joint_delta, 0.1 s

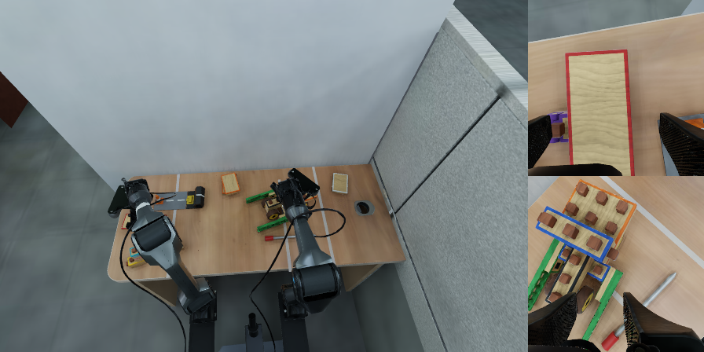R joints 7 77 -60 -13 63 58, 286 -158 164, 31 -15 -94, -69 -72 -11, 42. L joints 29 106 -74 17 54 -61, 301 405 71, 3 29 -96, 99 -11 0, 98. Camera -173 -37 1026, 56 -3 -83, -4 -100 0

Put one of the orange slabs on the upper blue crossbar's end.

R542661380492515790501 L392457533490501542501
